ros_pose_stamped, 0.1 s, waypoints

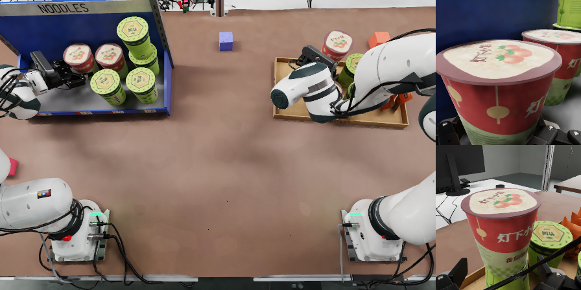R 565 -383 169, 69 -62 -37, -67 -74 0, 90. L 600 563 103, 60 -74 -32, -78 -63 1, 81. Camera -91 13 1034, 35 1 -94, 0 -100 -1
right_pose: {position: {x: 0.5654, y: -0.3827, z: 0.1690}, orientation: {x: 0.772, y: -0.300, z: 0.522, w: 0.201}}
right_gripper: {position: 0.0898}
left_pose: {position: {x: 0.6001, y: 0.5631, z: 0.1033}, orientation: {x: 0.734, y: -0.348, z: 0.525, w: 0.253}}
left_gripper: {position: 0.0808}

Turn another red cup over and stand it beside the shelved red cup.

right_pose: {position: {x: 0.5854, y: -0.3927, z: 0.1590}, orientation: {x: 0.774, y: -0.295, z: 0.524, w: 0.199}}
left_pose: {position: {x: 0.5989, y: 0.5621, z: 0.1050}, orientation: {x: 0.736, y: -0.347, z: 0.524, w: 0.251}}
left_gripper: {position: 0.0898}
